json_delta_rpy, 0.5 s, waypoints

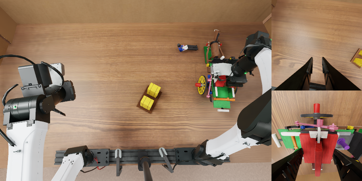R 331 -386 135, 1 0 -100, 100 -8 1, 70. L 264 291 233, 52 8 -85, 15 -99 0, 25. Camera 59 26 791, 32 0 -95, -2 -100 0

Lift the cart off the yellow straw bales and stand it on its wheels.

{"right": {"position": {"x": -0.8, "y": -0.8, "z": -6.6}, "rotation": {"roll": 0.4, "pitch": 1.2, "yaw": -0.5}, "grip": 0.33}, "left": {"position": {"x": -0.2, "y": -0.1, "z": -0.3}}}
